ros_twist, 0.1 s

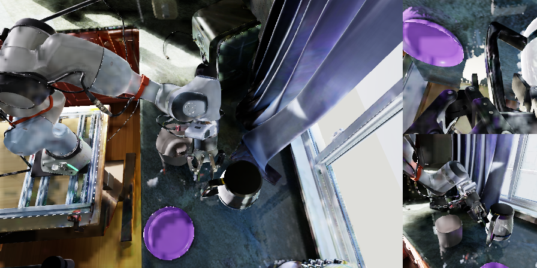R 555 -202 145, -6 -67 -74, 97 12 -19, 47. Camera 520 -470 1023, 3 44 -89, 100 -7 0

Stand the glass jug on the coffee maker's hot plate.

twist: {linear: {x: 0.006, y: 0.003, z: 0.001}, angular: {x: 0.00, y: 0.00, z: 0.00}}
gripper: {position: 0.047}
